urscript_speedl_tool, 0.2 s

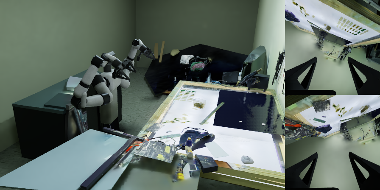R -71 430 1551, 80 56 -23, 45 -30 84, 89. L 92 431 2077, 76 58 -29, 12 31 94, 89. Base. Camera 781, 0 34 94, 100 0 0

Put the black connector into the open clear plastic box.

speedl(in_tool([0.000, 0.000, 0.000, 0.00, 0.00, 0.00]), a=5) # right
rq_move(2) # right
speedl(in_tool([0.000, 0.000, 0.000, 0.00, 0.00, 0.00]), a=5) # left
rq_move(3) # left
set_base([0.046, 0.020, 0.05])
